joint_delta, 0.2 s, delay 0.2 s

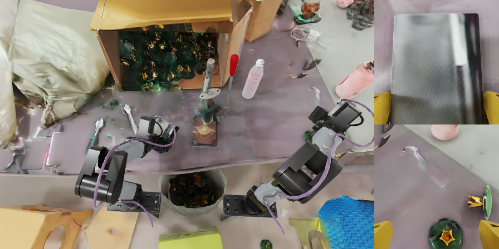R joints -45 90 58 -6 -5 -4, 326 -538 164, 61 -49 -62, -62 -78 0, 77. L joints -11 82 24 2 10 15, 284 148 13, 50 -27 -82, -47 -88 0, 81. Camera -114 17 929, 46 1 -89, 4 -100 0

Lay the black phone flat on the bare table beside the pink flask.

R500500500500500500499 L470346598256505504459
